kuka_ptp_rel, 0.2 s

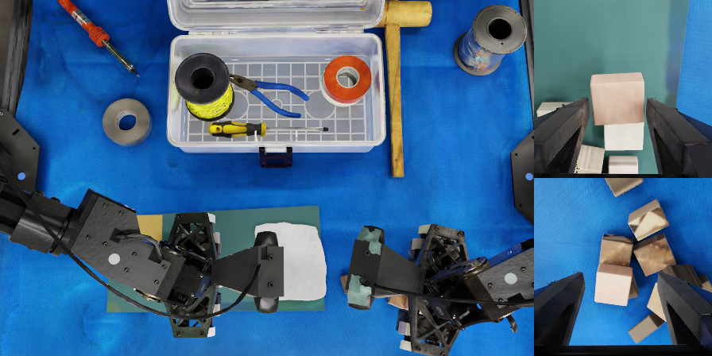R joints 32 -2 32 -2 54 45, -167 -183 85, -2 11 -99, 98 -21 -4, 48. L joints -23 13 19 3 52 -27, -150 92 60, -1 -12 -99, -100 -3 1, 33. Camera -159 6 785, 20 1 -98, 1 -100 -1

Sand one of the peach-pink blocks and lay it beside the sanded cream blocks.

R: PTP_REL {A1 2.92, A2 -0.24, A3 -0.83, A4 -0.07, A5 4.65, A6 6.31}
R: GRIP(47.2)
L: PTP_REL {A1 -0.14, A2 1.24, A3 1.10, A4 -0.10, A5 -1.59, A6 -0.16}
L: GRIP(0.0)
